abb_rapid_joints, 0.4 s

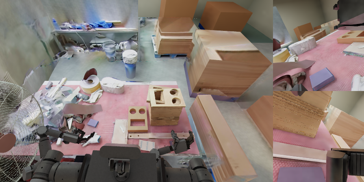R joints -111 104 -142 104 51 115 128, 365 -428 162, 93 0 -37, 10 96 25, 124, tips -60 -28 152, -103 -170 146, -79 -190 142, -6 -90 64. L joints -81 -46 -128 89 -113 -126 -10, 356 431 163, 93 -1 -38, 0 -100 0, 129, tips -62 47 147, -95 192 126, -74 219 119, -11 105 32. Camera -100 -66 1216, 67 3 -74, 5 -100 1
T_ROB_R: MoveAbsJ [-111.0,104.0,-141.5,103.5,51.1,115.4,127.6], vmax, fine, tool0;
T_ROB_R: g_MoveTo 124.0;
T_ROB_R: Set_thumb [-60.3,-28.4,151.8];
T_ROB_R: Set_index [-102.8,-169.7,146.1];
T_ROB_R: Set_middle [-78.6,-190.1,142.1];
T_ROB_R: Set_ring [-5.6,-90.0,63.9];
T_ROB_L: MoveAbsJ [-80.7,-46.2,-128.4,89.4,-112.7,-125.8,-10.0], vmax, fine, tool0;
T_ROB_L: g_MoveTo 129.0;
T_ROB_L: Set_thumb [-61.6,47.0,146.6];
T_ROB_L: Set_index [-94.7,191.8,126.1];
T_ROB_L: Set_middle [-73.7,218.8,119.2];
T_ROB_L: Set_ring [-11.0,104.8,32.4];

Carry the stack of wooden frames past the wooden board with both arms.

T_ROB_R: MoveAbsJ [-109.5,106.1,-144.2,105.0,57.7,112.4,121.1], vmax, fine, tool0;
T_ROB_L: MoveAbsJ [-80.3,-46.5,-128.7,90.0,-112.8,-125.7,-10.2], vmax, fine, tool0;
